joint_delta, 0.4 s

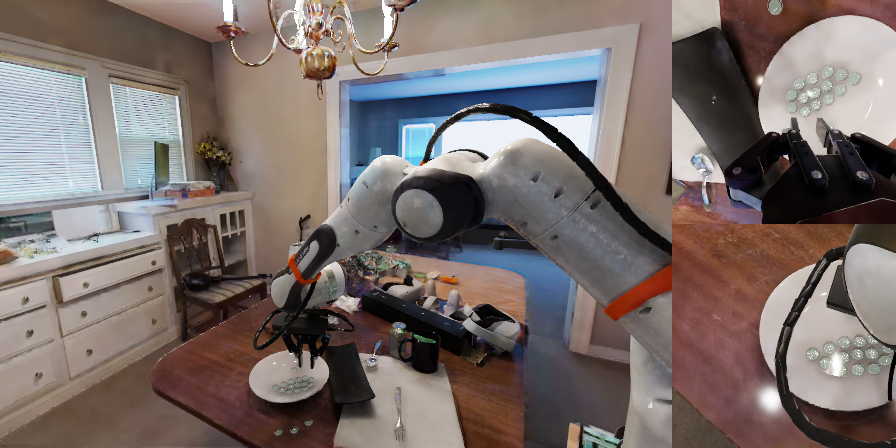R joints 8 50 -16 -90 18 140 45, 689 -68 60, 1 -1 -100, 88 47 0, 30. Camera 123 515 621, 61 -77 -20, -78 -62 0

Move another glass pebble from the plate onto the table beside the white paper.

R482543508556497479483499
